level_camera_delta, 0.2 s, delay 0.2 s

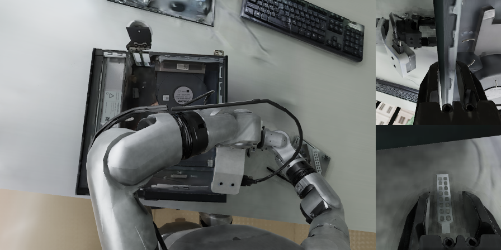R 281 690 148, -89 40 22, 24 0 97, 38. L 246 546 108, 26 95 15, -96 26 4, 19. Camera 700, 29 93 21, 95 -30 0

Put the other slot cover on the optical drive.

R497505499500498499501 L500500500500500500481
